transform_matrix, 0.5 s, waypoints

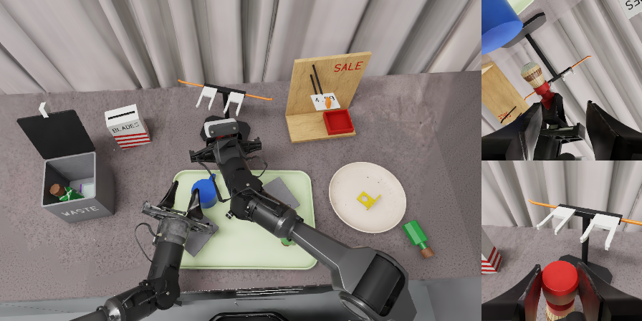R 440 43 180, 89 26 -37, 24 -97 -10, 33. L 308 121 153, 98 -18 -7, 19 80 57, 44. Camera 17 -8 848, 46 0 -89, -3 -100 -2
right matrix: 0.384 0.237 0.892 0.440 0.001 -0.967 0.256 0.043 0.923 -0.098 -0.372 0.180; gripper: 0.033
left matrix: 0.041 0.187 0.981 0.308 0.570 0.802 -0.177 0.121 -0.821 0.567 -0.074 0.153; gripper: 0.044

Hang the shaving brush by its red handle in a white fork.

right matrix: 0.341 0.227 0.912 0.463 0.082 -0.974 0.212 0.029 0.937 0.003 -0.350 0.185; gripper: 0.023
left matrix: 0.041 0.187 0.981 0.308 0.569 0.803 -0.177 0.121 -0.821 0.566 -0.073 0.153; gripper: 0.045
